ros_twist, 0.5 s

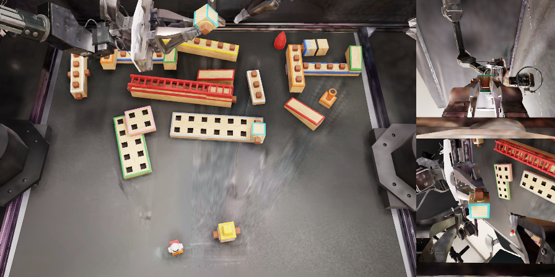R 193 -27 301, -29 71 -64, -1 -67 -74, 64. L 183 32 260, 0 -98 20, 100 0 -1, 12. Camera -254 2 729, 41 0 -91, 1 -100 0

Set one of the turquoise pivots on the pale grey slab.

right_twist: {linear: {x: 0.000, y: 0.000, z: -0.002}, angular: {x: 0.00, y: 0.00, z: 0.00}}
right_gripper: {position: 0.064}
left_twist: {linear: {x: 0.000, y: -0.001, z: 0.001}, angular: {x: 0.00, y: 0.00, z: 0.00}}
left_gripper: {position: 0.000}
